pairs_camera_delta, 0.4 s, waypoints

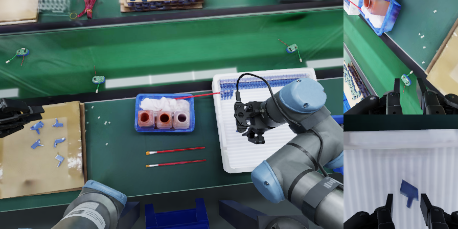R 256 48 724, -7 29 95, -5 -96 29, 38. L -373 -3 578, 58 -20 79, -56 61 56, 24. Camera 756, 1 -28 -96

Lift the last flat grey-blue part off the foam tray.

R: position x=-2 y=-2 z=+9 rotation rx=+1.0 ry=+3.1 rz=-1.9 grip=+1 | L: grip=-1
